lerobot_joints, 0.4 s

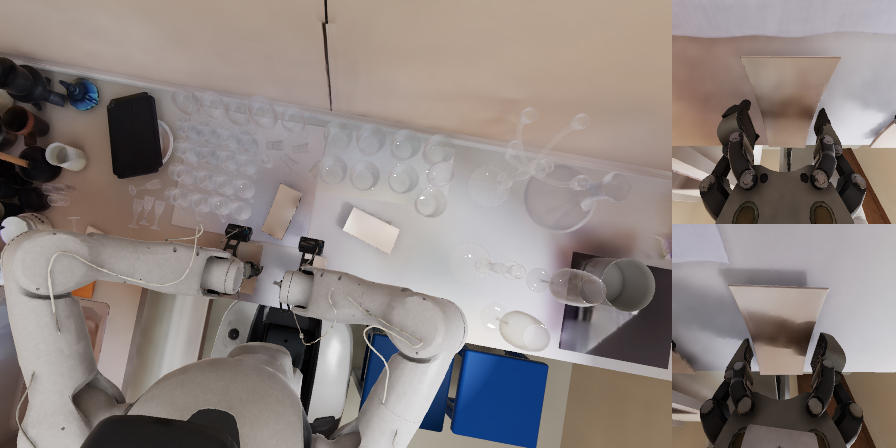R joints 18 -74 -47 -113 91 47 -8, 262 -83 8, 0 0 -100, 1 -100 0, 85. L joints -21 -72 52 -115 -87 39 6, 264 118 8, 0 0 -100, 1 -100 0, 81. Camera 390 -136 1071, 5 1 -100, 18 -98 0
{"right_j1.pos": 18.5, "right_j2.pos": -73.6, "right_j3.pos": -47.0, "right_j4.pos": -113.4, "right_j5.pos": 91.4, "right_j6.pos": 47.2, "right_j7.pos": -8.4, "right_grip.pos": 71, "left_j1.pos": -21.2, "left_j2.pos": -72.4, "left_j3.pos": 52.4, "left_j4.pos": -115.1, "left_j5.pos": -87.4, "left_j6.pos": 38.8, "left_j7.pos": 6.2, "left_grip.pos": 67}

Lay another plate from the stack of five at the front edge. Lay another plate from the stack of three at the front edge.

{"right_j1.pos": 20.4, "right_j2.pos": -73.4, "right_j3.pos": -47.0, "right_j4.pos": -114.5, "right_j5.pos": 91.7, "right_j6.pos": 47.3, "right_j7.pos": -7.5, "right_grip.pos": 72, "left_j1.pos": -21.3, "left_j2.pos": -72.5, "left_j3.pos": 52.5, "left_j4.pos": -115.1, "left_j5.pos": -87.5, "left_j6.pos": 38.6, "left_j7.pos": 6.3, "left_grip.pos": 67}
